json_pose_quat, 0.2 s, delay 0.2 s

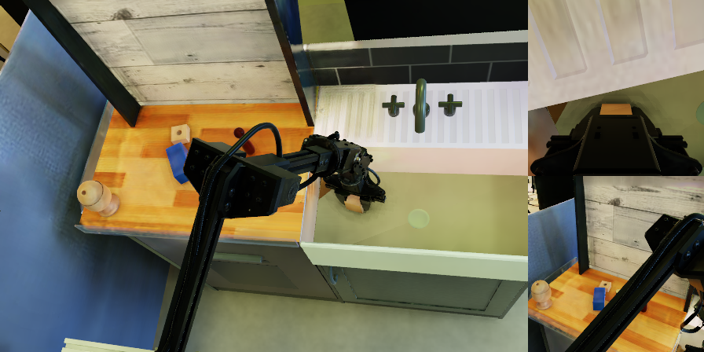R 351 -135 16, -1 -1 -100, -20 -98 1, 29. Camera 31 -258 828, 38 32 -87, 19 -95 -26
{"arm": {"position": [0.351, -0.135, 0.016], "rotation": [0.003, 0.995, -0.101, -0.004], "gripper": 0.029}}

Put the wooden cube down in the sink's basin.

{"arm": {"position": [0.354, -0.135, 0.017], "rotation": [0.004, 0.995, -0.105, -0.001], "gripper": 0.000}}
